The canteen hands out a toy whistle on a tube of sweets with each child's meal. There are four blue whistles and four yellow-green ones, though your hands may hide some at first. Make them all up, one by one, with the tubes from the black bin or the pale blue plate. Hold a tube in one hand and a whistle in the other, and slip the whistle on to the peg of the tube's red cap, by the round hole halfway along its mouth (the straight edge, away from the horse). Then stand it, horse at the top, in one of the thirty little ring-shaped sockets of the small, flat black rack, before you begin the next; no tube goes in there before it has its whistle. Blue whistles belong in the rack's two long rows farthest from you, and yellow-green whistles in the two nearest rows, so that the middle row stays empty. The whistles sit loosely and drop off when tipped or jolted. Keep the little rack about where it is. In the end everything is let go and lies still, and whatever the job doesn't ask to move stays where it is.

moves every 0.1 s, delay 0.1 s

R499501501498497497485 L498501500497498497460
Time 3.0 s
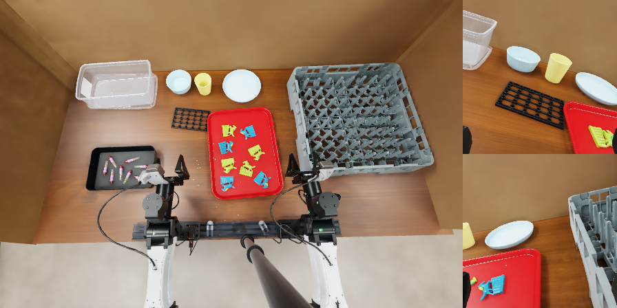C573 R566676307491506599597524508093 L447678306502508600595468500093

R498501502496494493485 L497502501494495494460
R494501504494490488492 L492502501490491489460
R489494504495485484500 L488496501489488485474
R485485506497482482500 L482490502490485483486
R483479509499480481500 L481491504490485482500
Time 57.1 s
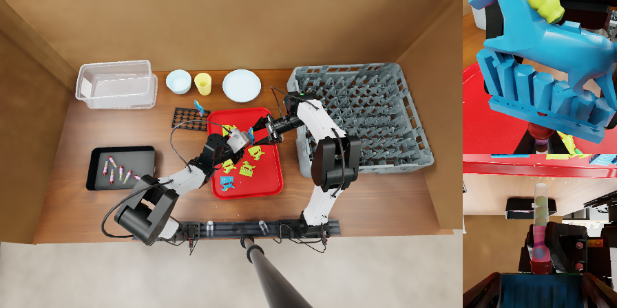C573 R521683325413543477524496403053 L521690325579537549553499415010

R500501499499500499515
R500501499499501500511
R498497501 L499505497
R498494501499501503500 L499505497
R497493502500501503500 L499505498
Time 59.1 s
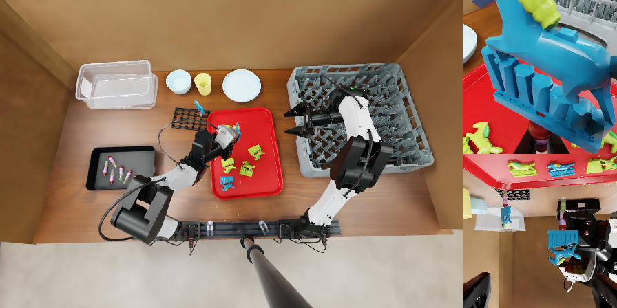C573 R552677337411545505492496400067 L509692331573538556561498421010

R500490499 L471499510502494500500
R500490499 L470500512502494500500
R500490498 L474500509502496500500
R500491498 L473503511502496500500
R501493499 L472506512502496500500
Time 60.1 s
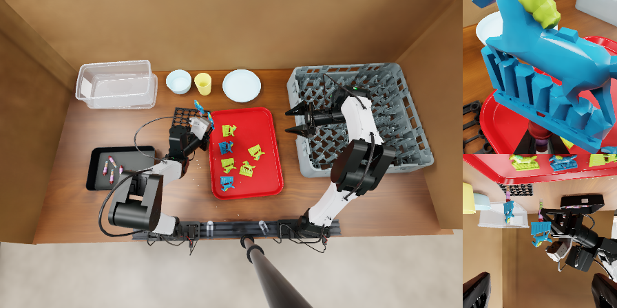C573 R553674337411544508490496401067 L483695344558538572579498438010

L475501523503495500500
L478501520503496500500
L477503521503495500500
L477505524503494501500
L479505522502494501500
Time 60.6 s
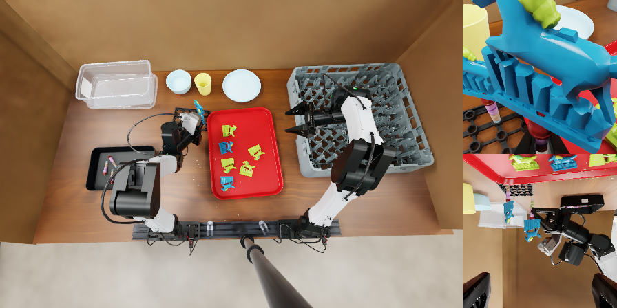C573 R553674337411544508490496401067 L472698353550537578585498447010

L481506521502493501500
L483505521502493500500
L482506521502492500500
L483506518501492500500
L486504515501493500500
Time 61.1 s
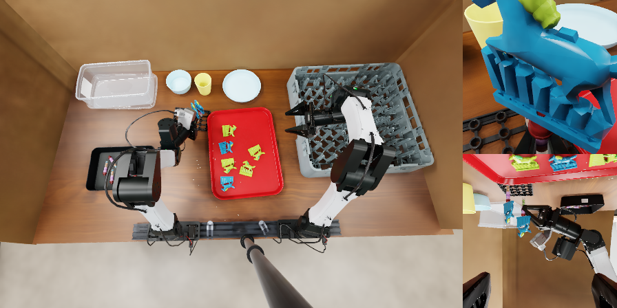C573 R553674337411544508490496401067 L466702360543537582589500454010

L489503514501495500500
L491503513501496500500
L492504512
L493504512
L492504512
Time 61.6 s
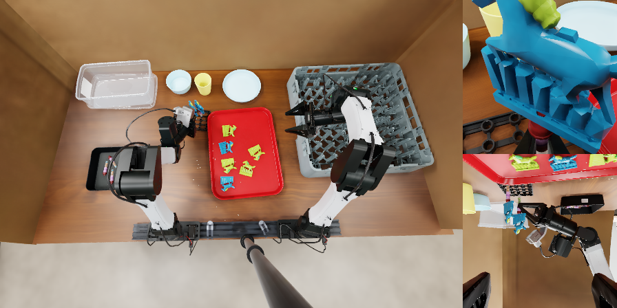C573 R553674337411544508490496401067 L464704363540537584590500457010

L493502510
L494500507
L496499506
L497499505
L497499505
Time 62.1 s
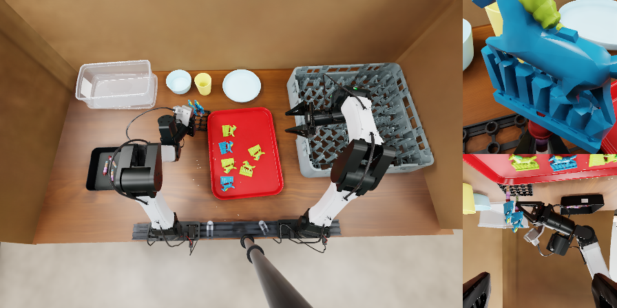C573 R553674337411544508490496401067 L462705365539537584591500458010

L497499503
L498499502
hold
hold
hold
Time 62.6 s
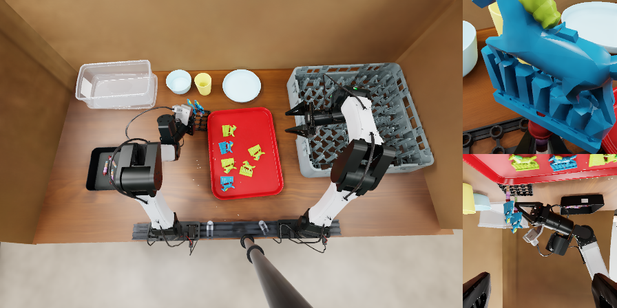C573 R553674337411544508490496401067 L462705366538536585591500459010

hold
L500503503502502504500
L499506506504503508500
L499509509503503508500
L500509509502503506500
L500507508502502504500
L500506506501502503500
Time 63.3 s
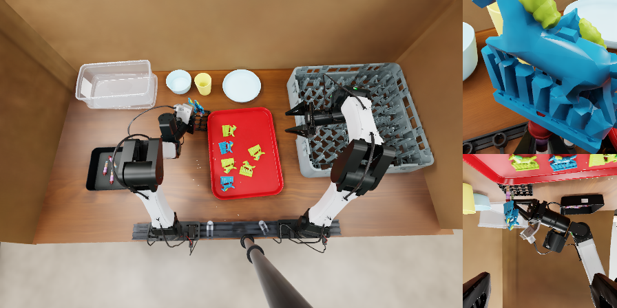C573 R553674337411544508490496401067 L462707370538536585590505457010

L500506503501501503500
L500505501501501503500
L500506499
L500506499
L501505500
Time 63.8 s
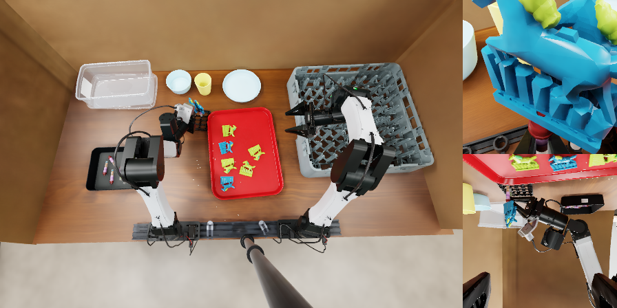C573 R553674337411544508490496401067 L461709371538536585590506457010

L500505500
L500504500
L500505500
L500506500500501501500
L500506501499501499500
